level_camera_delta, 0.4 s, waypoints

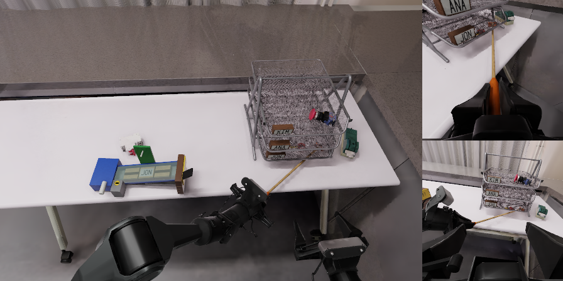R 272 614 190, -11 22 97, 98 -13 14, 100. L 174 732 302, 65 51 56, 65 -1 -76, 16. Camera 773, 1 82 58, 100 -1 0

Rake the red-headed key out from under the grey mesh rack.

R500500500 L481501516500499500484
